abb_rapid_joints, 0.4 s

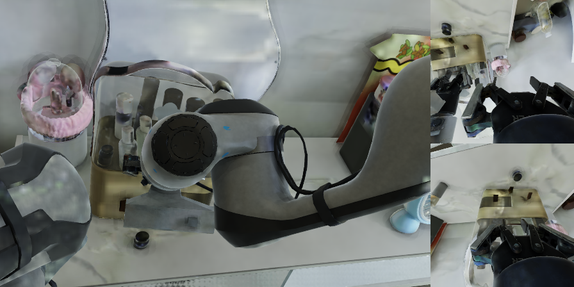R joints 112 -34 -90 -140 -100 135 102, 539 -127 169, 61 -8 -79, 13 99 0, 48. L joints 11 -29 -47 -158 118 155 -144, 443 97 244, 93 5 -38, 3 98 19, 88. Camera -3 -3 751, 70 -28 -66, -20 -96 19
T_ROB_R: MoveAbsJ [112.5,-34.2,-89.9,-140.5,-99.8,135.0,101.7], vmax, fine, tool0;
T_ROB_R: g_MoveTo 47.7;
T_ROB_L: MoveAbsJ [10.7,-28.8,-47.4,-158.4,118.1,154.6,-143.6], vmax, fine, tool0;
T_ROB_L: g_MoveTo 87.8;

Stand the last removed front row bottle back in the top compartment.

T_ROB_R: MoveAbsJ [111.8,-34.6,-90.0,-141.1,-99.0,135.1,100.9], vmax, fine, tool0;
T_ROB_R: g_MoveTo 66.0;
